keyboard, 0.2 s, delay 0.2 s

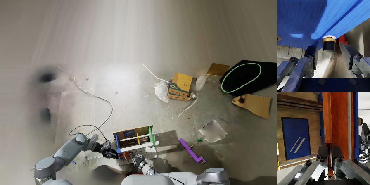R -88 1392 313, -69 26 68, -70 0 -71, 5. L -179 1433 297, 77 60 -20, 17 -50 -85, 39. Camera 1564, -1 87 50, 100 2 0

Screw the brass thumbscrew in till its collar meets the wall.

R> x5 L> f1 x4
